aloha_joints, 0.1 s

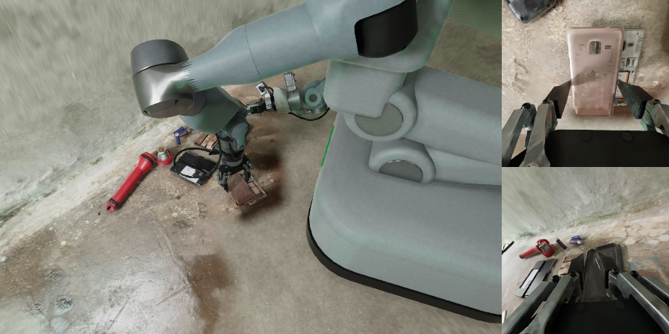R joints -78 63 -4 70 55 30 -7, 392 -184 68, 91 25 -33, 9 -89 -44, 21. L joints -7 -69 107 -90 -119 23 -31, 278 92 37, -4 -3 -100, -63 -77 5, 69. Camera 3 780 1019, 20 -61 -77, -95 -32 0
[-0.123, -1.204, 1.867, -1.570, -2.083, 0.399, -0.549, 0.68, -1.369, 1.104, -0.064, 1.229, 0.953, 0.524, -0.129, 0.21]

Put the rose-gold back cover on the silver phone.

[-0.104, -1.220, 1.859, -1.566, -2.083, 0.393, -0.536, 0.61, -1.369, 1.104, -0.064, 1.229, 0.953, 0.524, -0.129, 0.22]
